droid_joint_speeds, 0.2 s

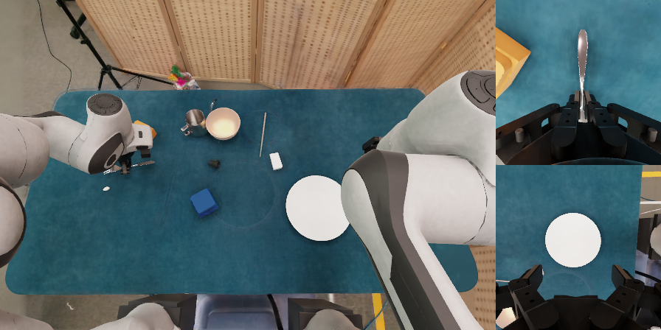R joints -1 -41 0 -152 0 112 45, 335 -256 325, 2 0 -100, -100 1 -2, 85. L joints 23 20 -10 -135 37 150 12, 475 381 43, -6 24 -97, -97 -24 0, 5. Camera 162 -20 871, 36 1 -93, 3 -100 0

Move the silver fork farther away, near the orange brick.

[0.00, 0.00, 0.00, 0.00, 0.00, 0.00, 0.00, 0.00, -0.01, -0.01, 0.00, 0.00, -0.01, 0.00, 0.01, 1.00]
